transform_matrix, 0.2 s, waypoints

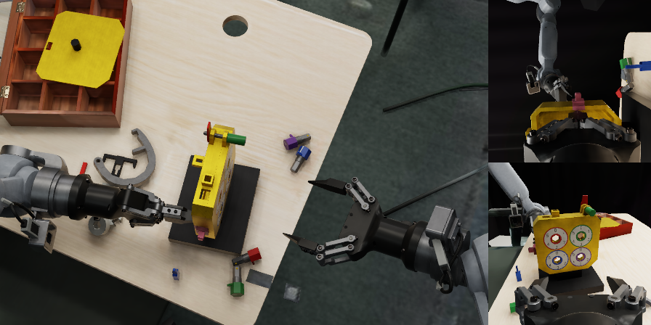R 418 81 117, 5 93 -36, 100 -5 0, 90. L 347 209 111, 23 -97 0, 1 1 -100, 0. Camera 108 33 1015, 35 15 -92, 40 -92 0
right matrix: 0.019 0.999 0.046 0.418 0.359 -0.050 0.932 0.081 0.933 -0.001 -0.359 0.117; gripper: 0.090
left matrix: -0.974 0.008 0.227 0.347 -0.227 0.005 -0.974 0.209 -0.009 -1.000 -0.004 0.111; gripper: 0.000

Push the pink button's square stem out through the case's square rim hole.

right matrix: 0.019 0.999 0.045 0.419 0.359 -0.049 0.932 0.080 0.933 -0.002 -0.359 0.117
left matrix: -0.974 0.008 0.227 0.347 -0.227 0.005 -0.974 0.221 -0.009 -1.000 -0.003 0.111
